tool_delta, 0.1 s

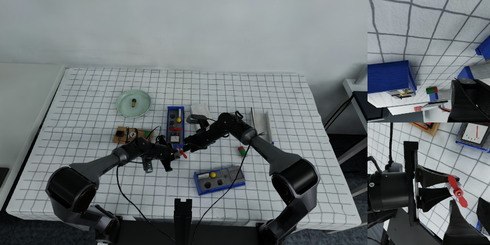R 26 781 401, -58 81 -2, 77 56 32, 28. L -24 839 399, 58 77 26, -24 -14 96, 19. Camera 928, 1 83 56, 100 -1 0

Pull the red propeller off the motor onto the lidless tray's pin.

R498501504503508485499 L500500500500500500493
